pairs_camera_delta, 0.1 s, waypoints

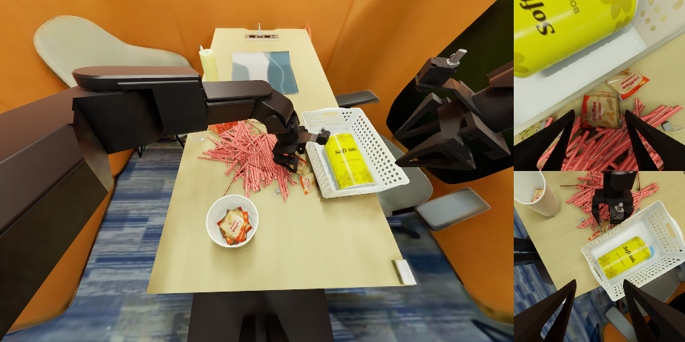R 262 -43 289, -36 34 87, 40 -78 47, 69. L 125 -33 503, 43 62 66, -41 78 -47, 74. Base. Camera 444, 1 -51 -86

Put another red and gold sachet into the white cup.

R: position x=+0 y=+1 z=+1 rotation rx=-0.4 ry=+0.1 rz=-0.1 grip=-1 | L: position x=+4 y=+5 z=+6 rotation rx=+0.2 ry=-0.1 rz=+0.4 grip=+1 | base forward=+0 left=+0 turn_left=+0.0
